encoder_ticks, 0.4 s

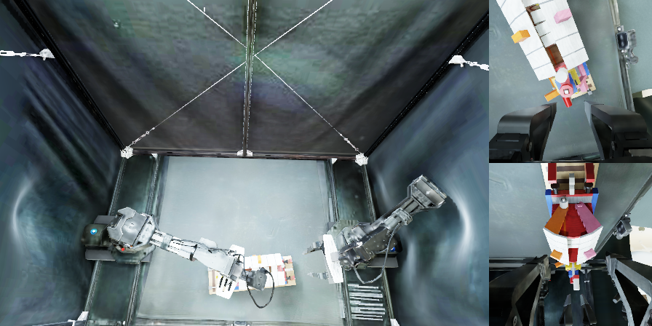R joints 38 -42 47 -20 56 -141, -106 -232 219, -8 55 -83, -99 -12 1, 61. L joints -19 19 -28 0 96 -4, -145 43 243, 0 -1 -100, -96 28 0, 33. Camera -229 15 1235, 45 -1 -89, 2 -100 2
2479,1572,2582,1823,2684,441,61,1835,2270,1732,2044,3143,2006,33

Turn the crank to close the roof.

2479,1572,2582,1823,2684,441,62,1841,2267,1790,2042,3082,2005,34
